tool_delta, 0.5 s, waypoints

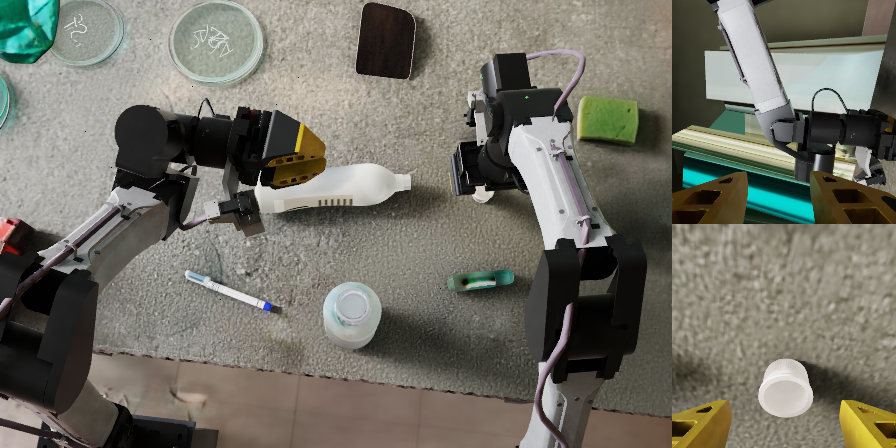R 218 1005 345, -1 100 1, 100 1 10, 55. L -24 773 295, 98 -6 -17, 4 100 -8, 32. Camera 1049, 0 96 27, 100 0 0

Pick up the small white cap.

R498501529500500500499 L499500500500500501501
